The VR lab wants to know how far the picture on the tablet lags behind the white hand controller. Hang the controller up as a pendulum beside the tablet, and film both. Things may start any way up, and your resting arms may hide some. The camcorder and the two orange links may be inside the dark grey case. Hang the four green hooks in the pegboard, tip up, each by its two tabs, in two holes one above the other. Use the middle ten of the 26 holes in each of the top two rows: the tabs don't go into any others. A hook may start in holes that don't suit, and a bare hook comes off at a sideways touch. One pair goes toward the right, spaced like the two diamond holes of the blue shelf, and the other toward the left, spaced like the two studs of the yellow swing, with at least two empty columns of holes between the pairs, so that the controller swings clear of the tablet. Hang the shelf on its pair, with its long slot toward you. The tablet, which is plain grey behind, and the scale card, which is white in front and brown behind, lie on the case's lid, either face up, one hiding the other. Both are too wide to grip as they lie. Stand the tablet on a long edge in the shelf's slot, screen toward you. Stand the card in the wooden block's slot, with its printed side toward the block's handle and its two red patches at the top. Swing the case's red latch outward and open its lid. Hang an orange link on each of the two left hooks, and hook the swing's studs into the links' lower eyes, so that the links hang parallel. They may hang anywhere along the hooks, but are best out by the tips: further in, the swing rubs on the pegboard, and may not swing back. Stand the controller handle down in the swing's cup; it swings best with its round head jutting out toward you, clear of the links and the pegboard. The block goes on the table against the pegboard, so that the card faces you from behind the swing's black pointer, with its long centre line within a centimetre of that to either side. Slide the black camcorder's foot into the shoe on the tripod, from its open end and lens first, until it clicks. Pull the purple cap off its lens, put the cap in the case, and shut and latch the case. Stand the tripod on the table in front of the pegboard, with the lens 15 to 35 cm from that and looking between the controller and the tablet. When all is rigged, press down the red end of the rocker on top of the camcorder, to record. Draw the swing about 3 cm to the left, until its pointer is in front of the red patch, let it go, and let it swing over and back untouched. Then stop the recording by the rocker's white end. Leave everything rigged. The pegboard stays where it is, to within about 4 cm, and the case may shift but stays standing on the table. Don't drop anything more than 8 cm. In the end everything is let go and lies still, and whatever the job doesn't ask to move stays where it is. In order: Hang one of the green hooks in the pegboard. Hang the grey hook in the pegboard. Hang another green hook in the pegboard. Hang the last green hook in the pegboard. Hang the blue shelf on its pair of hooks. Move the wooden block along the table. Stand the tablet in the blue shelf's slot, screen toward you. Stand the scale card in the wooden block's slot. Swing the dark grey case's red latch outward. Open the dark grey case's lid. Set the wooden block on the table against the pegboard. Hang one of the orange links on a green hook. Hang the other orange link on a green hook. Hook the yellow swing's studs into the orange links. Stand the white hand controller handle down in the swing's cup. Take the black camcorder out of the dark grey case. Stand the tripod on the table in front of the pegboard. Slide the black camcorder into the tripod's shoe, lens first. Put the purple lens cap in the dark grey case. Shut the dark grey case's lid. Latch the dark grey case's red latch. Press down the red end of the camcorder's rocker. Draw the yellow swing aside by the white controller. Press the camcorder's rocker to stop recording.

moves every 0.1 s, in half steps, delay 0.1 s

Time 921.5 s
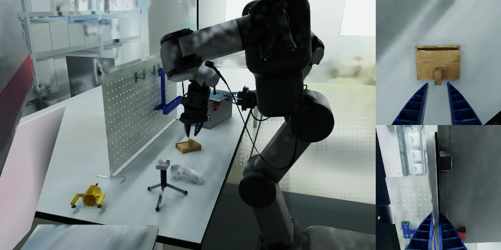C518 R546598653407500537500600500007e635537623 L503618565488597523588500547029e491525493

hold
hold
hold
hold
R498476498 L492484499519510494500
R498452496500496500494 L484468498537518488500
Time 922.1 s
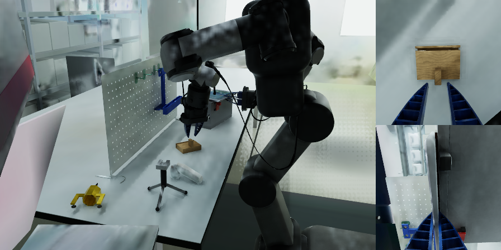C518 R546598653407501537501600500007e635536625 L503616567491595530590495543029e492524487

R486444481503478506494 L470458485552516493500
R475454468505462508494 L470452487562514496500
R467460457507448505494 L470450479565508507500
R465462455508442501494 L466446481570500519500
R465466457512438497494e456464563 L476456480560490520500
